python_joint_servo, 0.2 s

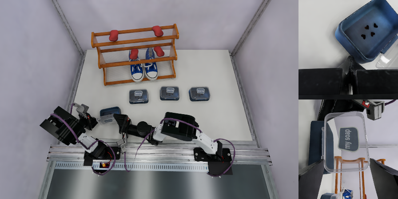R joints 75 134 57 76 0 -89, 171 231 81, 24 97 -1, 2 1 100, 85. L joints 58 91 30 -46 64 86, 192 356 20, 70 -58 -42, -46 -81 36, 0. Camera -163 29 960, 47 2 -88, 2 -100 -1
right.servo_j([1.316, 2.336, 0.995, 1.326, -0.008, -1.560])
right.gripper.move(0.085)
left.servo_j([1.019, 1.588, 0.530, -0.803, 1.120, 1.501])
left.gripper.move(0.000)

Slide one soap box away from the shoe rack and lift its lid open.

right.servo_j([1.318, 2.336, 0.987, 1.320, -0.016, -1.550])
right.gripper.move(0.070)
left.servo_j([1.022, 1.593, 0.536, -0.779, 1.128, 1.511])
